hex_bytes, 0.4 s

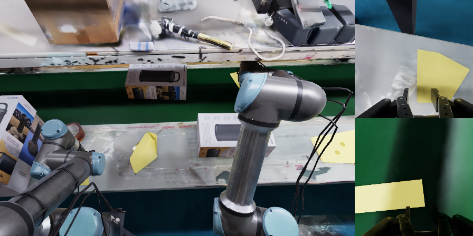R 376 952 824, 15 99 7, 25 3 -97, 44. L -418 938 377, 0 100 0, -97 0 -23, 44. Camera 972, 0 83 56, 100 0 0

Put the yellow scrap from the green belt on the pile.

85781A80F7E38057C98038008008008008008007EB
